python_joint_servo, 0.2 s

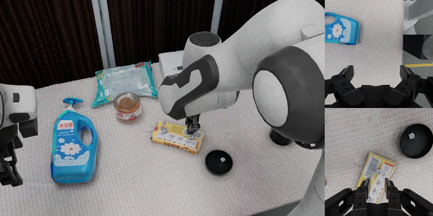R joints 2 9 5 -142 3 151 59, 475 -184 86, 0 4 -100, -98 17 1, 28. L joints 0 -40 0 -153 -1 111 44, 324 247 296, -3 -1 -100, -100 -1 3, 85. Camera -111 45 949, 61 -15 -78, -24 -97 0
right.servo_j([0.034, 0.151, 0.093, -2.475, 0.057, 2.632, 1.038])
right.gripper.move(0.028)
left.servo_j([0.008, -0.702, -0.006, -2.676, -0.015, 1.942, 0.776])
left.gripper.move(0.085)

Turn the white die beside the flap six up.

right.servo_j([0.194, 0.197, 0.045, -2.342, -0.387, 2.364, 1.538])
